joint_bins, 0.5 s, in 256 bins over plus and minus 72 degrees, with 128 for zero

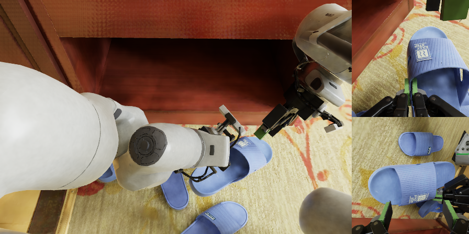R joints -35 -29 27 -152 39 95 121, 286 -215 230, -30 52 -80, -42 68 60, 87. L joints -13 -8 -34 -165 28 201 -17, 279 -105 180, 35 -55 -75, -87 -50 -4, 6. Camera -46 47 801, 58 -4 -81, -6 -100 0

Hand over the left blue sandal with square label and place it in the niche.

128 128 128 128 128 128 128 255 128 128 128 128 128 128 128 0
